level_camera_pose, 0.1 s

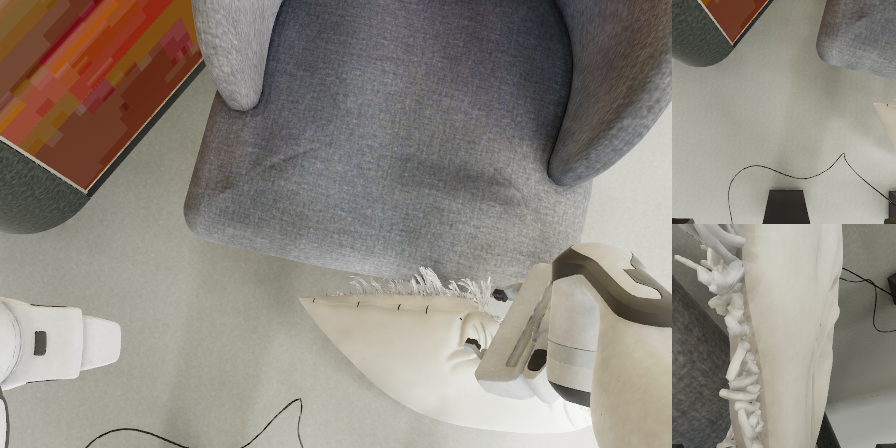R 217 1022 46, -66 72 21, -53 -25 -81, 78. L -319 770 9, -1 100 2, 100 1 2, 78. Camera 1083, 0 98 18, 100 0 0
R554755262434572521447475419078 L420692252499600502600501502078

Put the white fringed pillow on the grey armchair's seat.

R553759262435573520449477417078
